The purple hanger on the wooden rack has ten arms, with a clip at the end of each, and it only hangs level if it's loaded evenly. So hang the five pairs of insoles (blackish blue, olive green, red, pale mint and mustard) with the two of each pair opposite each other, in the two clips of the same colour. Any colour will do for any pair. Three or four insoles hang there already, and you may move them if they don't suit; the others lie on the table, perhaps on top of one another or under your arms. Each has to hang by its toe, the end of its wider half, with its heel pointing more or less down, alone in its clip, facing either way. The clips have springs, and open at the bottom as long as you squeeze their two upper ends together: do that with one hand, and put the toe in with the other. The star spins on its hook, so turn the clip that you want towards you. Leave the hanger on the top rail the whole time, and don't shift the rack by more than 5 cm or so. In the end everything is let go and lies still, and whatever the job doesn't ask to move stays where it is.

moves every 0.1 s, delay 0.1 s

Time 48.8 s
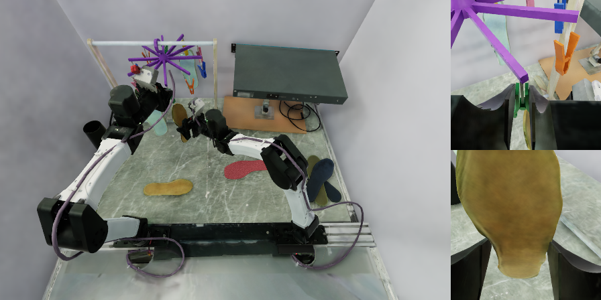C558 R460669391416512552553509584060 L457622393540502592592499460013

R499462497
R499453497
R501457496502500502490
R502462495503500503490
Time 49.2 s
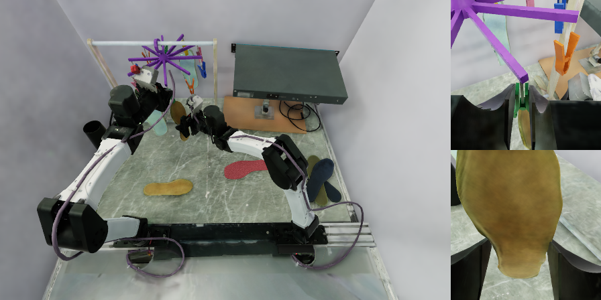C558 R459666392416515552554510584060 L457622393540502592592499460013

R503468494503500503490
R503473494503500503490
R503474494503500503490
R502473495503500503490
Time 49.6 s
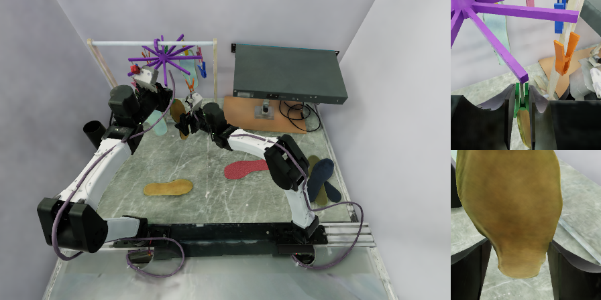C558 R459664391416515552554510584060 L457622393540502592592499460013

R502474495503500503490
R502481497502500503490
R501492498
hold
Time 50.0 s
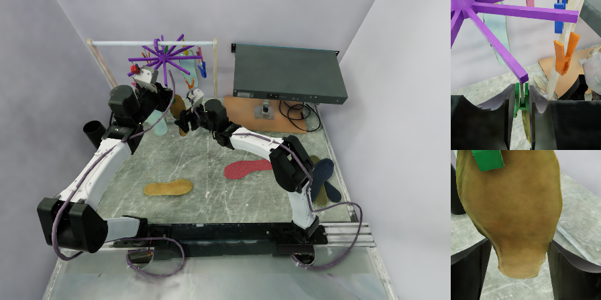C558 R460657391416512552553509584060 L457622393540502592592499460013

hold
hold
R499501500501500501516 L500500500500500500537
R499501500501500501516 L500500500500500500537
R499501500501500500515 L499500500500500500532
